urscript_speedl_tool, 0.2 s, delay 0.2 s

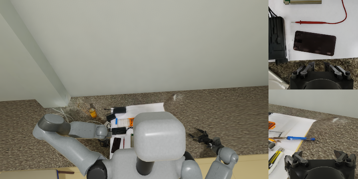R 469 1086 456, -32 58 75, 91 -3 41, 89. L -251 1193 388, 7 100 1, 3 1 -100, 26. Camera 1248, -2 76 65, 100 3 0

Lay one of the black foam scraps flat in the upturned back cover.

speedl(in_tool([0.000, 0.000, 0.000, 0.00, 0.00, 0.00]), a=5) # right
rq_move(0) # right
speedl(in_tool([-0.086, -0.026, -0.016, 0.00, 0.00, -0.02]), a=5) # left
rq_move(180) # left
